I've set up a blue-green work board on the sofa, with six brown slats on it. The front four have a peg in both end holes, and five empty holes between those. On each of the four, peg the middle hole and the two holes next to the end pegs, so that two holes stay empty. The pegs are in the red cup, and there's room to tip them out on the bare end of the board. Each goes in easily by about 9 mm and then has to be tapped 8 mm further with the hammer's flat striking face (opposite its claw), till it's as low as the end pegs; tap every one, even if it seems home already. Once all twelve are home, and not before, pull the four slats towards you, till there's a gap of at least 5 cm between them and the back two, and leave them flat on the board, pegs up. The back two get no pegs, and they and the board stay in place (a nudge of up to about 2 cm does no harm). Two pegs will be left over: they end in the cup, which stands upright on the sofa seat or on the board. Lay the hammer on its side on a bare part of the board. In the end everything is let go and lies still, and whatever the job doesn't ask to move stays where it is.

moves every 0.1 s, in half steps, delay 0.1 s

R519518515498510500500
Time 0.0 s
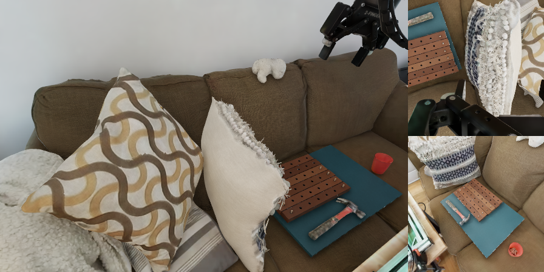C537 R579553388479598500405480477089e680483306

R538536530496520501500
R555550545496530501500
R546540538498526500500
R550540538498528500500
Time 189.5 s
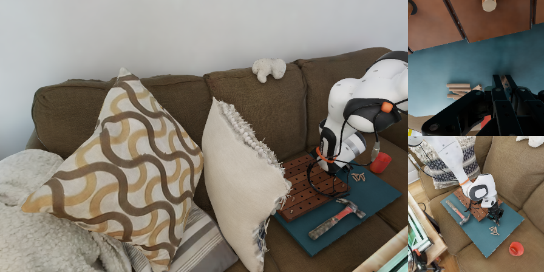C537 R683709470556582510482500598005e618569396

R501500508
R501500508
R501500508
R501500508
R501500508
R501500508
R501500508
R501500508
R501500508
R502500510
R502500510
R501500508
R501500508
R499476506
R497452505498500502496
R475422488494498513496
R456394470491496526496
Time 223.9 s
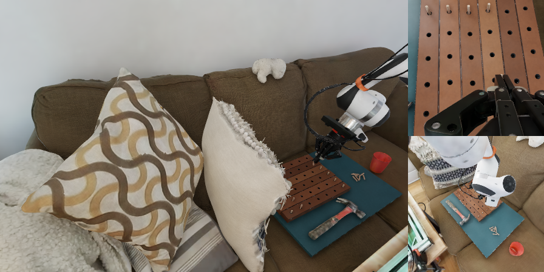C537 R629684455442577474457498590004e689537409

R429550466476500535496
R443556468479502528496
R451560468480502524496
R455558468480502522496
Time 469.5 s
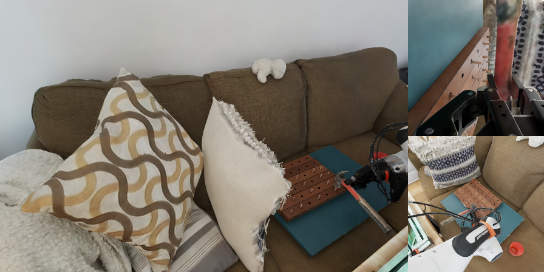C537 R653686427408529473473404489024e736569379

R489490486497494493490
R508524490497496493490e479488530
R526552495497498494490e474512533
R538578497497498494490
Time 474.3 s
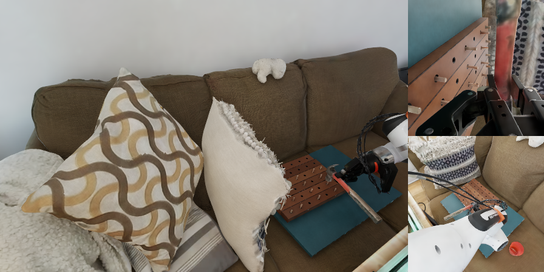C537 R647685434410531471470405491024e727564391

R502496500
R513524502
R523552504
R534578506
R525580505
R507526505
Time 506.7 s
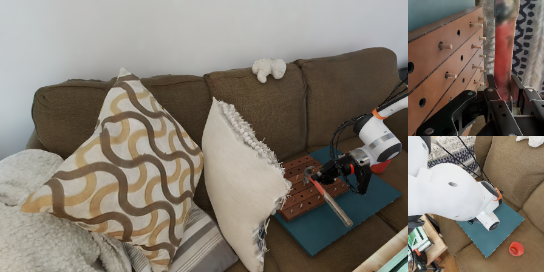C537 R624689432409530471471405491024e705558407

R510508500
R506462499
R491450496
R476438490
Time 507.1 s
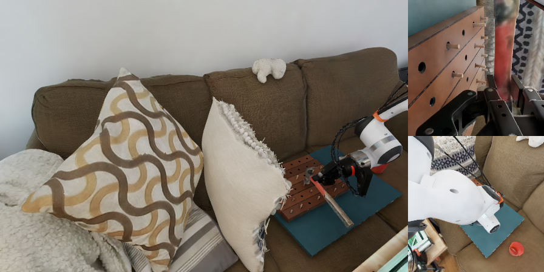C537 R624688432409530471472405491024e705559407

R465444507
R463456519
R473470521
R476482525
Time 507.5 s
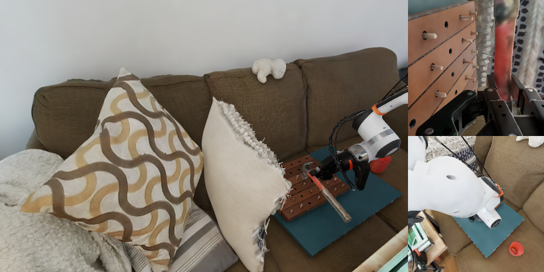C537 R619683434409531470471405490024e704555407

R479488528
R480490532
R480490532
R482492526
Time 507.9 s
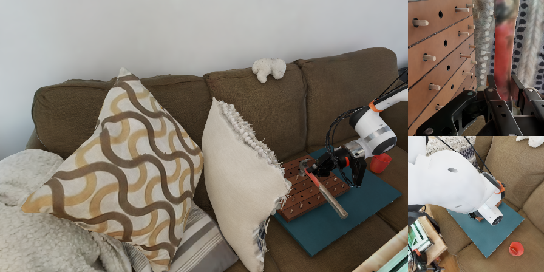C537 R618682438410532470470405490024e702555408

R485498517e483504507
R490506512
R491510508
R495516507
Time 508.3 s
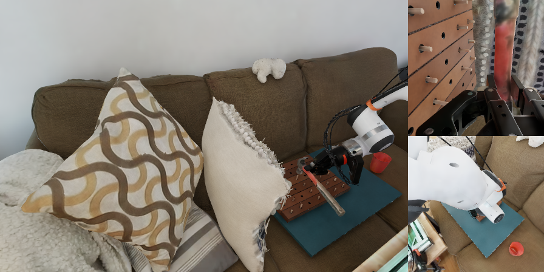C537 R617682439410532470470405490024e701555408

R495520505
R495516507
R495510505
R495506507
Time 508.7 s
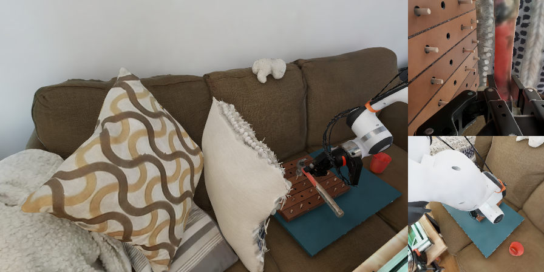C537 R616685439410532471470405490024e701557409

R497502507
R497502505
R497502505
R496500503
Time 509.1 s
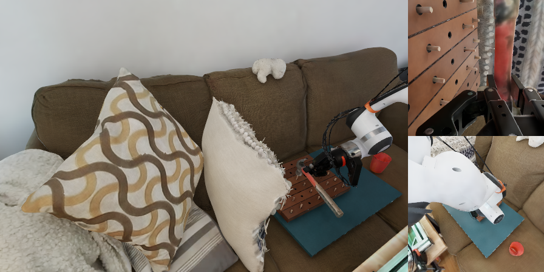C537 R616685439410532471469405490024e700557409

hold
hold
hold
hold
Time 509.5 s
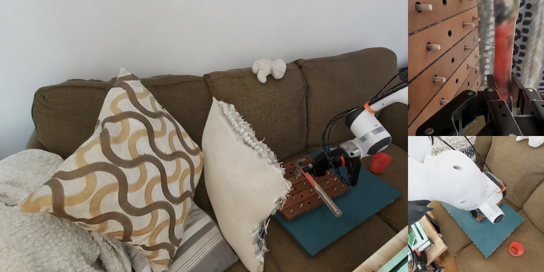C537 R616685440410532471469405491024e700557409

hold
hold
hold
hold
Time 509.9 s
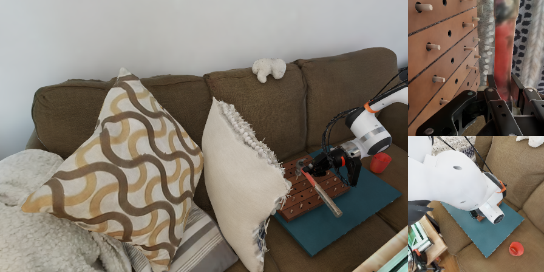C537 R616685439410531471470405490024e700558409

hold
R511528502
R521556504
R531582504
R527578501
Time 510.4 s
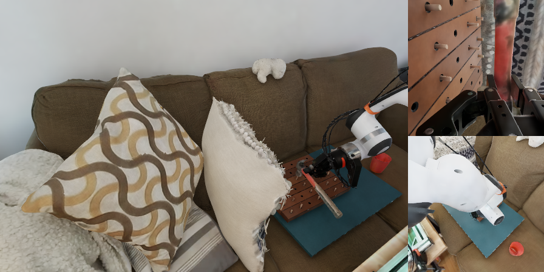C537 R618688440409529472473404491024e700560409

R516520501
R510468498501498492490
R491460496500498490490
R474460491500498490490
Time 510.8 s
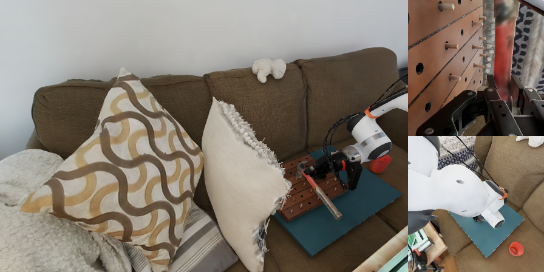C537 R619688441408528472474404490024e700563409

R475472486499498492490
R485488484497500493490
R506524489496500491490
R522554496496502491490
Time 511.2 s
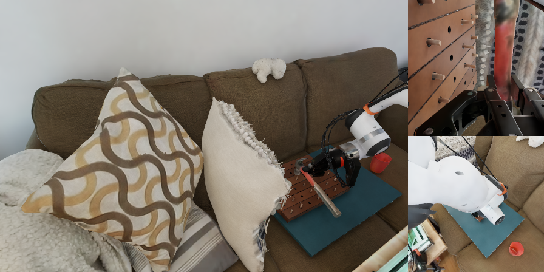C537 R616685440409528471474404489024e699561409

R531580500497502493490
R527578501497500493490
R512512500
R506462499500498490490
